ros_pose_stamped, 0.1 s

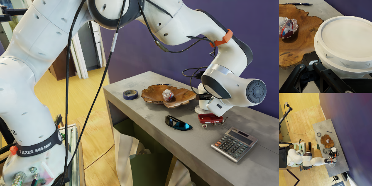R 710 64 82, 22 83 -52, 96 -27 -2, 70. Camera 193 -520 501, 26 85 -45, 94 -34 -9
pose: {position: {x: 0.7098, y: 0.0637, z: 0.0820}, orientation: {x: -0.696, y: -0.523, z: -0.387, w: 0.305}}
gripper: {position: 0.0698}

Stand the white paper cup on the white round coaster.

pose: {position: {x: 0.7176, y: 0.0670, z: 0.0759}, orientation: {x: -0.695, y: -0.519, z: -0.398, w: 0.299}}
gripper: {position: 0.0700}
